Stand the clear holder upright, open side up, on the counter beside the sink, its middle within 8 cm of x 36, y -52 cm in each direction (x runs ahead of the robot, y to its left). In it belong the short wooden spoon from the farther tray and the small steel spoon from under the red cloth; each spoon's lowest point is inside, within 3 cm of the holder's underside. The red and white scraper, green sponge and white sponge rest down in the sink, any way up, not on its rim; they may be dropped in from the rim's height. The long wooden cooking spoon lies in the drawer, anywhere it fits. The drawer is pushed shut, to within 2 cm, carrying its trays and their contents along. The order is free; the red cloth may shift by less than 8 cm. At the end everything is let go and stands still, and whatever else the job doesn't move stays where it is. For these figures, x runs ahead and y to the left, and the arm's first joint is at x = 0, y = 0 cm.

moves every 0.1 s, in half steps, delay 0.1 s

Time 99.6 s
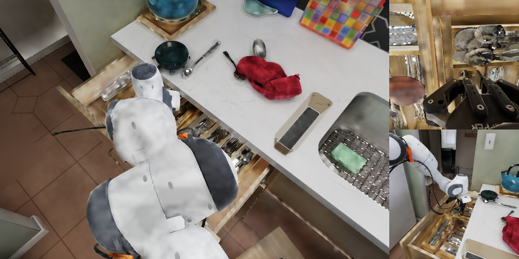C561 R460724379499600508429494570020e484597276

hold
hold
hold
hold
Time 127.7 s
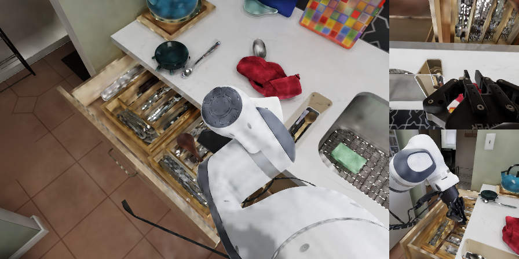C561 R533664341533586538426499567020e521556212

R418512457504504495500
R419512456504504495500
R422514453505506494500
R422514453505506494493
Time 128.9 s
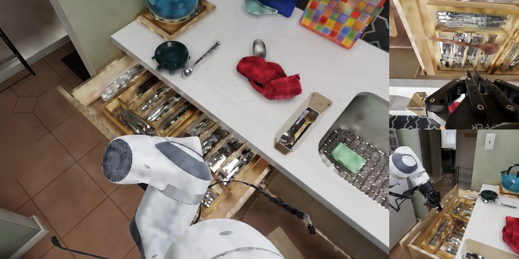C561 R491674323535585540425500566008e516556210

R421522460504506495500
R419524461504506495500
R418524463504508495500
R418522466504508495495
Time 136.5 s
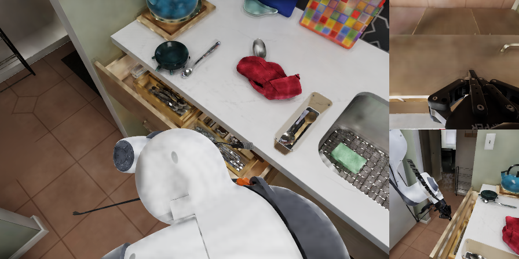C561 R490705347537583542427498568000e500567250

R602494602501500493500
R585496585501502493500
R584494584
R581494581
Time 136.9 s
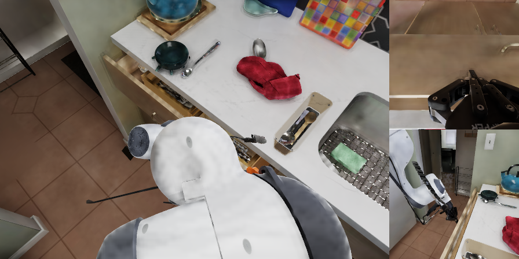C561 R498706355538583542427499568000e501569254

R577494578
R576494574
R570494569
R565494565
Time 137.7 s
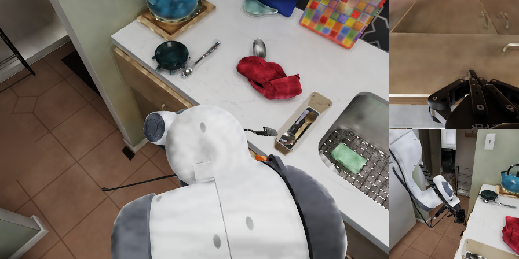C561 R506706364539582542427500568000e503572259

R546494545
R544494541
R539494537
R536494534
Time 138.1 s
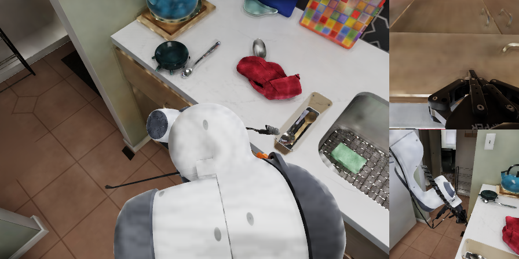C561 R508706365540582542427500568000e503572260

R533494532
R532494530
R532494528
R530494526
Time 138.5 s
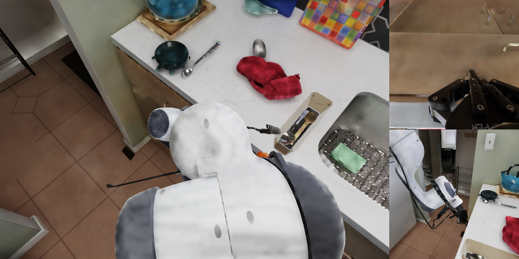C561 R508706366540581542427501568000e503572260

R530494526
R530494526
R530494526
R530494526
R530494526
R530494526
R530494526
R530494526
R530494526
R530494526
R530494526
R530494526
R530494526
R500500500500500500500
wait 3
R482484481500500500526
R465470461500500500526
R451458447500500500523
R452460445499500502514
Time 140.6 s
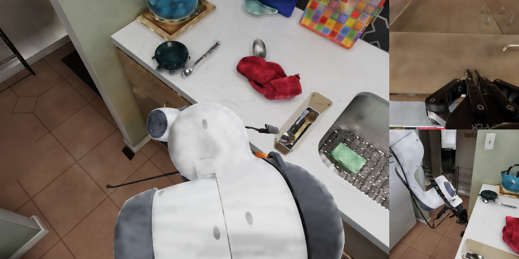C561 R506704365541581543426501568020e503571258

R450446435500502503540
R451436431499504504540
R454436431498504506540
R456438432496502505540
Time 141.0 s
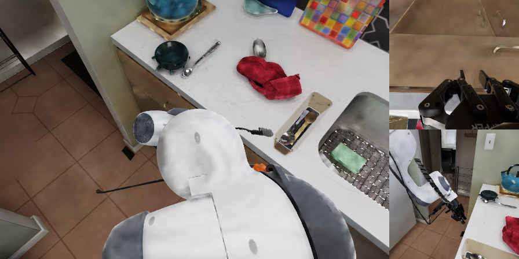C561 R500697360541580544427500568045e502568252

R468456443495500503540
R480474453495500503534
R490488462495500503526
R492498469493500502517
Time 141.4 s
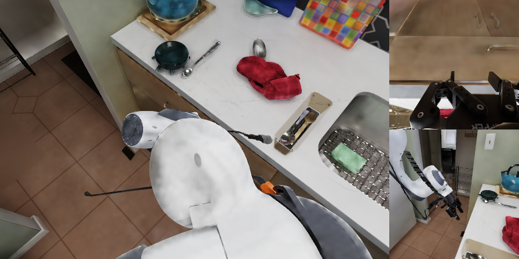C561 R498692357541580544427499568075e503564247

R492498472493500502508
R490498475495500503500
R490496478
R493494483
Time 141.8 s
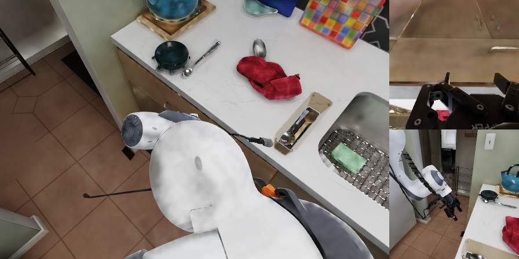C561 R497692354540581543427500568088e503564245

R498494490
R501496496
hold
R503502503
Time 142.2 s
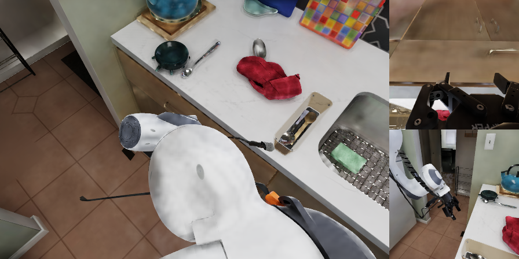C561 R496691353540581542427500568088e504563244

R502504504
R502504504
R499504504
R499504504
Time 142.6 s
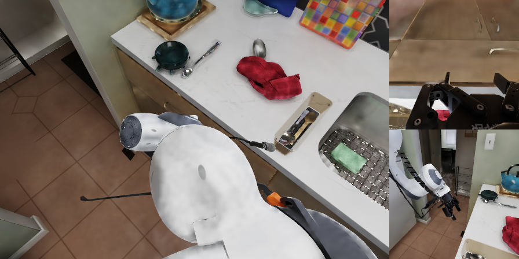C561 R497691353540581542427500568088e504563244

R499504504
R499504504
R499504504
R499504504
R499504504
R498502506
R498502506
R498500506
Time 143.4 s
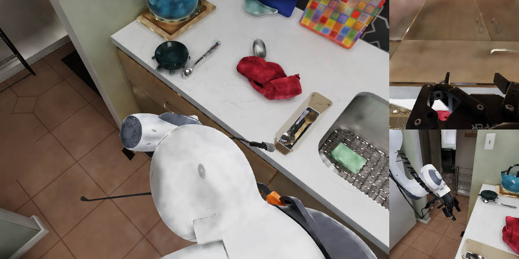C561 R497692353540581542427501568088e504563244

R498500506
R499500504
hold
hold
hold
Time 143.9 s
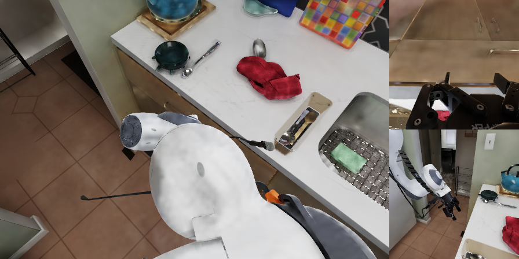C561 R497692353540581542427500568088e504563244

done
